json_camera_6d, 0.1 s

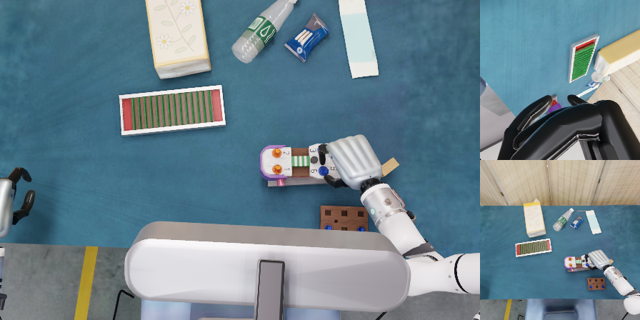R 181 22 1010, -59 29 75, -29 -95 15, 23, tips -22 103 112, -42 122 137, -43 79 92, -54 79 74, -68 84 61. L -414 52 938, 62 -27 74, -6 -95 -30, 17, tips 28 98 114, 53 115 133, 49 78 87, 63 78 74, 72 83 55. Camera 1117, 0 -19 -98
{"right": {"position": [0.181, 0.022, 1.010], "rotation": [-0.757, 0.129, -0.641, -0.286, -0.947, 0.147], "gripper": 0.023, "thumb": [-0.022, 0.103, 0.112], "index": [-0.042, 0.122, 0.137], "middle": [-0.043, 0.079, 0.092], "ring": [-0.054, 0.079, 0.074], "little": [-0.068, 0.084, 0.061]}, "left": {"position": [-0.414, 0.052, 0.938], "rotation": [-0.781, -0.137, 0.610, -0.063, -0.953, -0.295], "gripper": 0.017, "thumb": [0.028, 0.098, 0.114], "index": [0.053, 0.115, 0.133], "middle": [0.049, 0.078, 0.087], "ring": [0.063, 0.078, 0.074], "little": [0.072, 0.083, 0.055]}}

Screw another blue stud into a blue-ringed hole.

{"right": {"position": [0.181, 0.026, 1.012], "rotation": [-0.740, 0.206, -0.640, -0.308, -0.950, 0.051], "gripper": 0.027, "thumb": [-0.022, 0.103, 0.111], "index": [-0.042, 0.121, 0.137], "middle": [-0.043, 0.079, 0.092], "ring": [-0.054, 0.079, 0.074], "little": [-0.068, 0.084, 0.061]}, "left": {"position": [-0.414, 0.052, 0.938], "rotation": [-0.780, -0.138, 0.610, -0.063, -0.953, -0.296], "gripper": 0.018, "thumb": [0.028, 0.098, 0.114], "index": [0.053, 0.114, 0.133], "middle": [0.049, 0.078, 0.087], "ring": [0.063, 0.078, 0.074], "little": [0.072, 0.083, 0.055]}}
